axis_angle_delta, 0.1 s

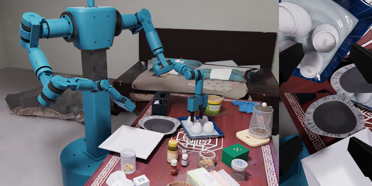R 299 68 163, 5 67 -74, 100 -7 0, 72. L 553 388 102, 0 0 -100, -14 -99 0, 72. Base. Camera 1495 -1003 875, -68 64 -34, 69 73 0

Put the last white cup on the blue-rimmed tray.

right position: 0.0 0.0 0.0; rotation: -0.51 -0.35 0.79 0.1
left position: -1.9 1.8 3.6; rotation: -0.35 -0.92 -0.17 0.2
base: 0.0 0.0 -0.1
